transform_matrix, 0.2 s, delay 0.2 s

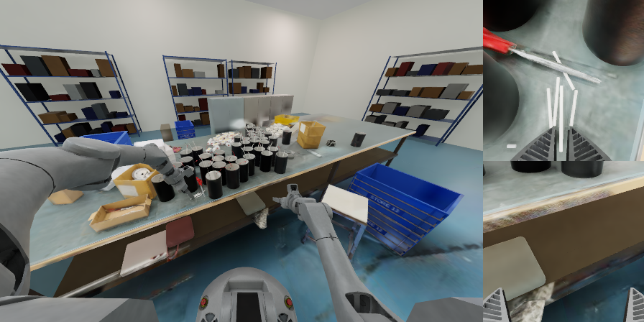R 512 -243 -3, 77 -3 -64, -3 -100 1, 118. L 511 341 17, 22 -23 -95, -71 -71 1, 11. Base. Camera -114 23 640, 87 0 -50, 0 -100 0
right matrix: 0.637 -0.030 0.770 0.512 -0.008 -0.999 -0.032 -0.243 0.770 0.014 -0.637 -0.003; gripper: 0.118
left matrix: 0.672 -0.707 0.219 0.511 -0.670 -0.707 -0.227 0.341 0.315 0.006 -0.949 0.017; gripper: 0.011
base: 0.000 0.000 0.000

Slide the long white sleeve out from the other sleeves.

left matrix: 0.671 -0.708 0.221 0.511 -0.671 -0.706 -0.225 0.341 0.315 0.003 -0.949 0.016; gripper: 0.006
base: 0.000 0.000 0.001
